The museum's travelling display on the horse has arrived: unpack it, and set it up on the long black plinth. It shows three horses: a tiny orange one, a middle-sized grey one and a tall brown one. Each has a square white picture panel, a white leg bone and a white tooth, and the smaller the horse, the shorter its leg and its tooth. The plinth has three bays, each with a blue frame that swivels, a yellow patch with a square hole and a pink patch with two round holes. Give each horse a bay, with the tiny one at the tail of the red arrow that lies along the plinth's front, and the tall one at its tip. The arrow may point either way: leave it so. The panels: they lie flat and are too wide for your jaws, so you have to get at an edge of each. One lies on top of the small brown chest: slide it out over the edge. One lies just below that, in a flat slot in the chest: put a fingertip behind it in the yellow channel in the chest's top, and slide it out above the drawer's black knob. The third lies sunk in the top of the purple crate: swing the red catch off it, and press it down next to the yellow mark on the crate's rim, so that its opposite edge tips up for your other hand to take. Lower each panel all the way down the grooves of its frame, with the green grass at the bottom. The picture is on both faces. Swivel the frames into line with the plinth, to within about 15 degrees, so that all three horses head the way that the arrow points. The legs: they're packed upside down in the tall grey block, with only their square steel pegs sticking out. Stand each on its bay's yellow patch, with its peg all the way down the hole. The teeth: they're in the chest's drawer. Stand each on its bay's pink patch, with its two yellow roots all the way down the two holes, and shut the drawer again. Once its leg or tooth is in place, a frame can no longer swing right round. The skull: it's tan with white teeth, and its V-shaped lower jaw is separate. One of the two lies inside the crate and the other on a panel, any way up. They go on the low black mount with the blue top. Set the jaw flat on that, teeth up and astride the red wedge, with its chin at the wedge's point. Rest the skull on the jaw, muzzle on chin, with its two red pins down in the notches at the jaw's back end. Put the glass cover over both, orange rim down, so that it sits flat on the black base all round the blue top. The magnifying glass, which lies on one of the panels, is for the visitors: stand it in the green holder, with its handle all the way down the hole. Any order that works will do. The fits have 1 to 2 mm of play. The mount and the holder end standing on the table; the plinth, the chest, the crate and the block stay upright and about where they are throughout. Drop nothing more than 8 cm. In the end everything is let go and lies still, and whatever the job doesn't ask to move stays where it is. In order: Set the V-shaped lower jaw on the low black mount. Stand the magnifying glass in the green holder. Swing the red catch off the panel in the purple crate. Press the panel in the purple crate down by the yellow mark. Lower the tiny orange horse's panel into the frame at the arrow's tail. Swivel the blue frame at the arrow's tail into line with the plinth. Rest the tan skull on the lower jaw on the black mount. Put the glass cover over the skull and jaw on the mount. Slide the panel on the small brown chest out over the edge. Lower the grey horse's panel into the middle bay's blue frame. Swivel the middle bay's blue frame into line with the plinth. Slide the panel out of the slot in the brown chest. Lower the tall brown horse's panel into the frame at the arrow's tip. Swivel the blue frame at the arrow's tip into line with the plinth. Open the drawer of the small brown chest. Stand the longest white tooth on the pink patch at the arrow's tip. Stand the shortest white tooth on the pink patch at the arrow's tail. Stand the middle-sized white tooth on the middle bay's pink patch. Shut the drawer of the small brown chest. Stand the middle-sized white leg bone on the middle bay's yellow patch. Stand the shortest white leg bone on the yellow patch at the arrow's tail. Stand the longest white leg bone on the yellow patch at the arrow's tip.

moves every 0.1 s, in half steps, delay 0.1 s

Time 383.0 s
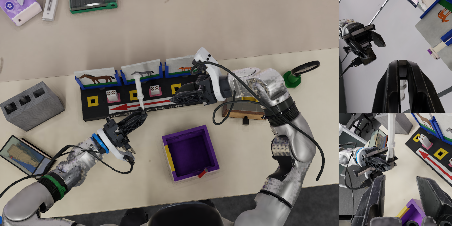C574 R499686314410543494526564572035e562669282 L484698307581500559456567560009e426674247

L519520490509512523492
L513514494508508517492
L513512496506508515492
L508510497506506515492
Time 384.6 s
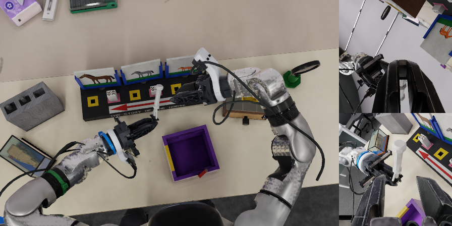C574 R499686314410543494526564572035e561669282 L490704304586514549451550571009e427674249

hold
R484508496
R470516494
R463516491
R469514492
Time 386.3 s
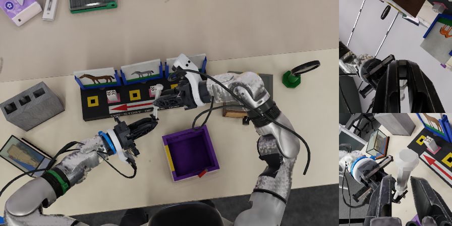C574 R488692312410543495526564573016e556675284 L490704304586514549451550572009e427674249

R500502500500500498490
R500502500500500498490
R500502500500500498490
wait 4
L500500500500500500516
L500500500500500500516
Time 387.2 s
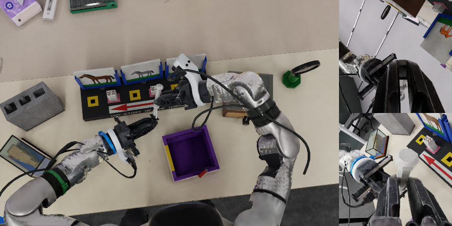C574 R488692312410544495527563573010e556675284 L490703304586514549451550572010e427674249

L500500500500500500513
hold
hold
hold
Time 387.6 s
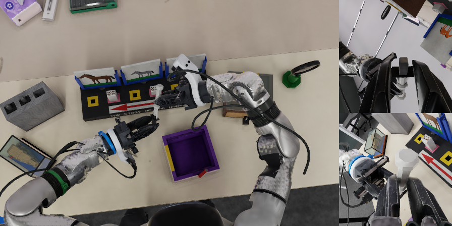C574 R489692312411545495527563573011e556675284 L490703304586514549451550572024e427673249

hold
L475490489
L448478479
L456482482
R487510510513504496490 L456502497492486503500
R475524523523508491490 L444522509487474508500
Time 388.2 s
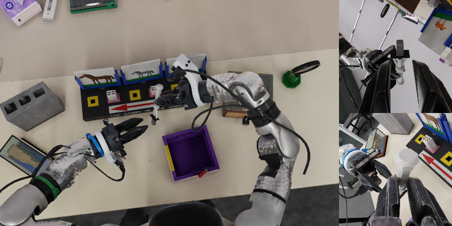C574 R488692312411545495527563573011e556675284 L483701302585515550450548572024e425669244

R477522521521508491490 L450522510489476509500
R479528526526510487490 L449518518491472509507
R474530529530512486490 L442518529492464513507
R466536532536514484490 L427518535492456515500
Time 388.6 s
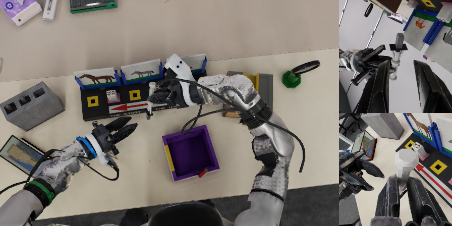C574 R484696316413550506534551579011e553677285 L474704304576523561437547562028e424667242

R468536534538514483490 L429514536492454515500
R470534534540516483490 L427512533492454515500
R470532534540516483490 L428510531492454517500
R470534534540516485490 L426504529492456517500
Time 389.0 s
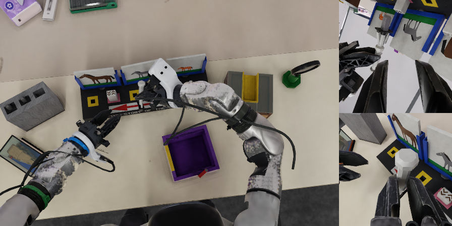C574 R477702321419554523544530585011e549680285 L462706311555532577419541541030e424665239

R469534536540516487490 L424502527492456517500
R478538544540518487490 L423502521492456517500
R486542549540520487490 L421502516492456517500
R495538540527514491490 L420498510492456517500
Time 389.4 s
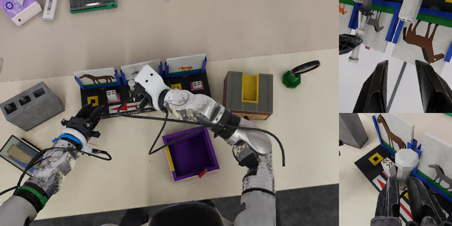C574 R471709326426553542553508584011e544684285 L450706315530540587407532517030e424663238

R497530524515508496490 L418494508490456517500
R501516512508502497490 L419490502490456517500
R499508506 L418490498490456519500
R501502504 L414488491490456519500
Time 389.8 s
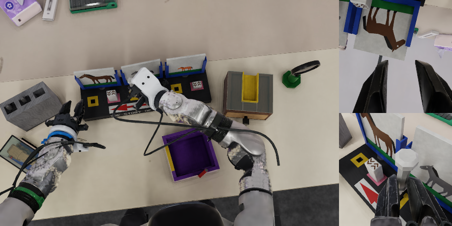C574 R471713330430551549557499582011e541687284 L436705317503546589403522492030e424661237

L413486489490456519500
L415484483490458517500
L422486482492462515500
L434488484495468511500
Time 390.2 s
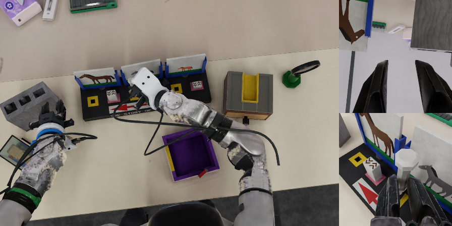C574 R471714330430551550557498582011e541687284 L423702315477549584406510468030e425659236

L445490485495474509500
L451490486495478507500
L460490485497482506500
L465492488497486506500
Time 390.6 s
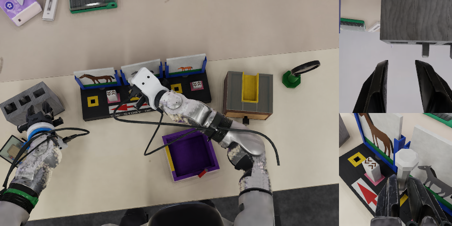C574 R471714331430551550557497582011e541687284 L415701313463550578411504455030e425658235

L471492488498488504500
L473494491498488504500
L473494491498488504500
L475494491498488504500
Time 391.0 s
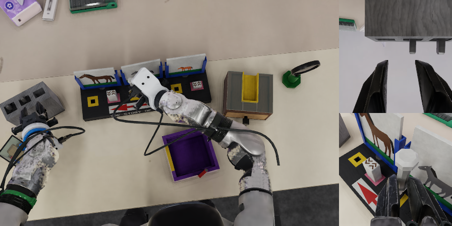C574 R471714331430551550557497582011e541687284 L412700312458550576413502451030e425657235

L477494491498490504500
L483496494500492502500
L486498496
L488498497
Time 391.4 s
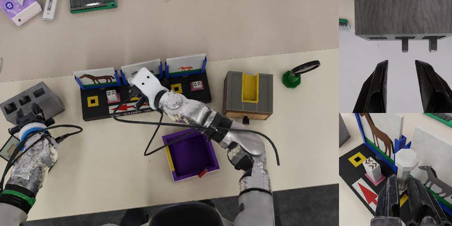C574 R471714330430551550557497582011e541687284 L410699311455550574415500448030e425657235

L490498497
L490500497
L490500497
L492500497
L496500498
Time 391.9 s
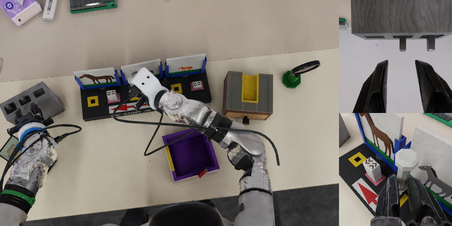C574 R471714330430551550557497582011e541687284 L409699311454550573415500447030e425657235

hold
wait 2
R500504500
R498508500500500502490
R498510502
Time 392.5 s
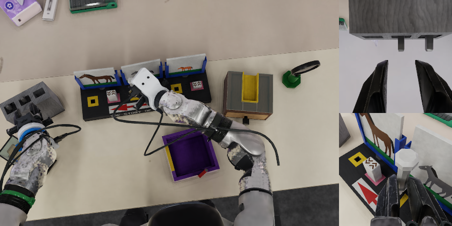C574 R471714330430551550557498582011e541687284 L408699311453550573416500446030e425657234

R500510502
R504510502
R502510502
R502508502
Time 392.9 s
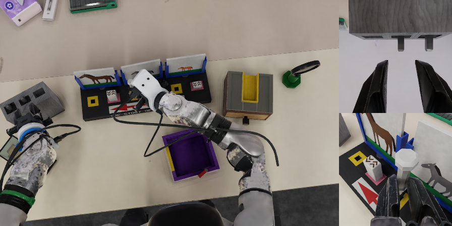C574 R470715330429550550557498582011e541688283 L408699311453550573416500446030e425657234

R503508504
R504514502
R502518502
R502520500
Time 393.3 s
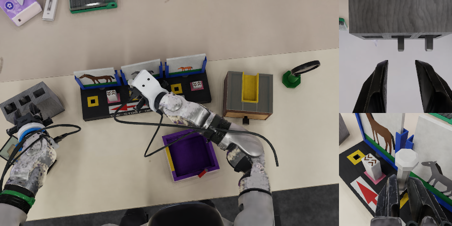C574 R471717330429550550557498582011e541689283 L408699311453550573416500446030e425657234

R502518500
R500518502
R500520502
R500516502
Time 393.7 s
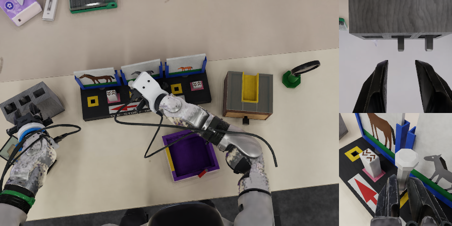C574 R471720331429550550557498582011e540690282 L408699311453550573416500446030e425657234

R500508500
R502504500
R502504500
R500504500
R502504500
R502504500
R500504498
R500504500
R500504500
R502504498
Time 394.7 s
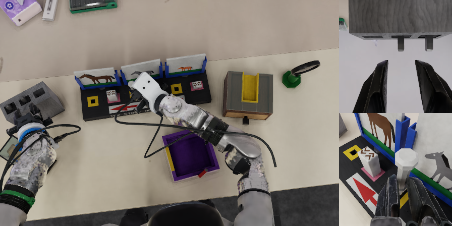C574 R470721331429549550557498582011e540691282 L408699311453550573416500446030e425657234

R502504500
hold
R502504498
R502504500500502500518
R502504498500500500518
R500500500500500500514
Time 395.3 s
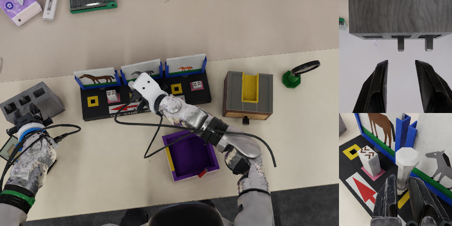C574 R471722330430550550557498582020e540691282 L408699311453550573416500446030e425657234

R500490504
R500490504
R498490504
R498492502
R509494495 L490508513
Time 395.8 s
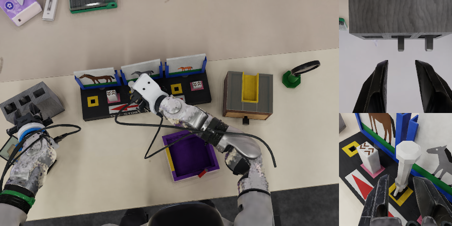C574 R471722330430551550557498582027e541691282 L408699311453550573416500446030e425657235

R518496486 L483516522
R522500483 L478520528
R514502482 L481516520
R505502489 L486512516
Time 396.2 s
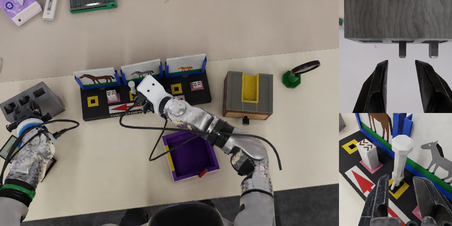C574 R474721329430550551557497582027e544692281 L406701314454550573416501446030e425660238

R503502494 L488510515
R500504498 L490510513
R500504498 L488508513
R502504498 L488508513
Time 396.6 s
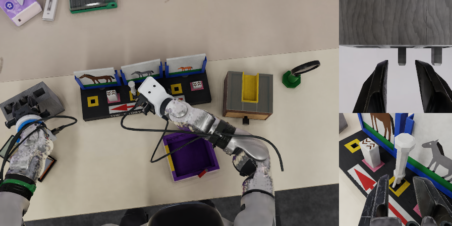C574 R474721328429549551557497582027e545692281 L405703316453550573416501445030e425661240

R500504498 L490508515
R500504498 L495506511
R500504498 L495502507
L499498506
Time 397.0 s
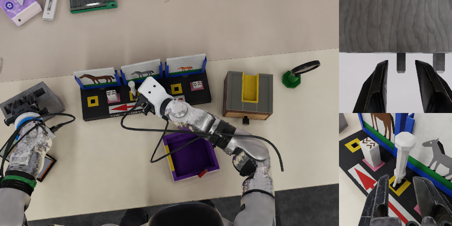C574 R474721328429550550557497582027e545692281 L403705318453551572416501445030e425663242

L500498504500502502470
L501498504500502502470
L501498504500502502483
L500498502500500502492
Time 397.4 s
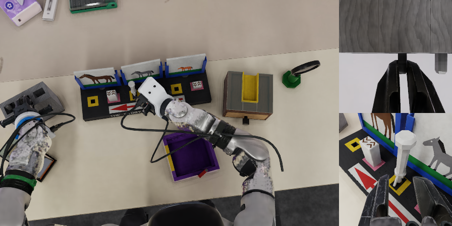C574 R474721328430550550557497582027e545692281 L403705319453551573416501446009e425663242

L500498502500500502492
L500498500500500500492
hold
hold
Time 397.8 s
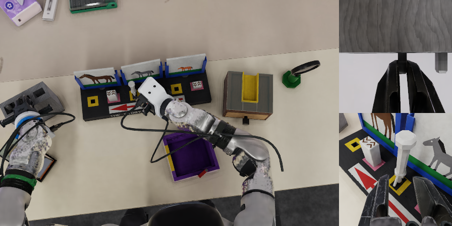C574 R474721328430550550557497582027e546692281 L403705319453550572416500446009e425663242

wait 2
R516488488500502514508 L500470500
R531476474501502526508 L500440500
R522468472502500529500 L504444500
R518458472506502531500 L502442498
R520460466506504535500 L504436499
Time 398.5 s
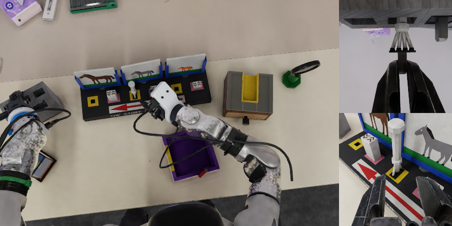C574 R479720325426542552559505581034e553695277 L403696319453549573416499446009e425659241

R524468473504504529500 L504444499
R520462470504504531500 L502446498
R524462467504506533500 L500438496
R522470470502506529500 L500446498
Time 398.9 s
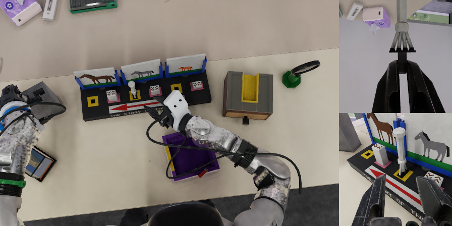C574 R484716319422529555560515578034e559699270 L403684319453549573416499446009e426656240

R522462468504506531500 L499446496
R529462463504508533500 L500438498
R526468469503508527500 L502446500
R520454472504508531500 L526478505498504482492
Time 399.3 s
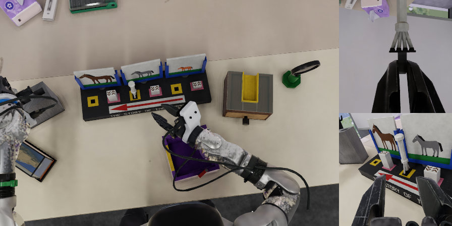C574 R489712314421515559561527575034e565703262 L403672319452549573416500446009e426654240

R522444472504510535500 L543498507500506468492
R526438469501512540500 L563506514501508456492
R524428473503512541500 L565512512500508452492
R523426475501512542500 L565524512496508451492
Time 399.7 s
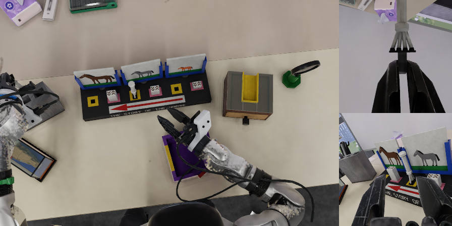C574 R493704309424499565560538570034e567705255 L409671320463556574416514447009e427653242

R523428475501512542500 L565528510494508449492
R516452482501508528500 L565532508494508449492
R507476489500502514500 L564536506492506451492
R501494492 L564534504492504451492
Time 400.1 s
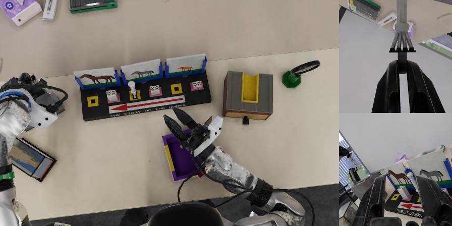C574 R497694307431484570556550567034e568707250 L419675321482566573421535449009e427654244

R499500492e497506490 L564532506492504451492
R497502492e497506490 L564530504492504449492
R497502492 L564530504492504449492
R497502494 L563528500492502449492
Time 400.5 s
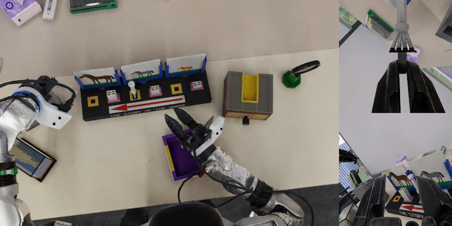C574 R497693307431483570555551566034e567707249 L429681321503572570433553448009e427655245

R497502494 L563528500492502451492
R499502496 L564526500492504451492
L566524500492504449492
L566522500492504449492
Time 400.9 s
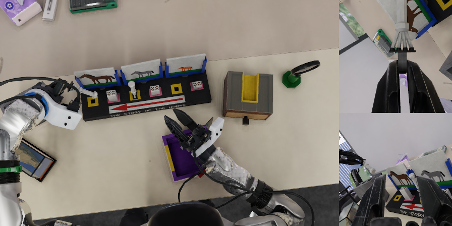C574 R497693306430483570554551567034e568707249 L437686321522572566449566445009e427658246

L565522498492502449492
L565520498490502448492
L565518496490502448492
L565516496490502448492
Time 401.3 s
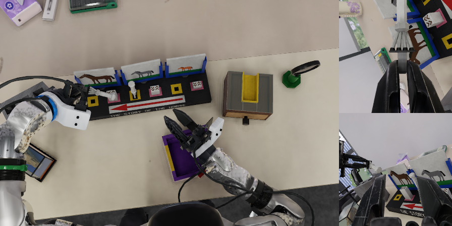C574 R497693306430483570554551567034e568707249 L447691321542566562469575441009e426661247

L563516494492500449492
L563516494492500449492
L561514494490500448492
L561512494490500448492
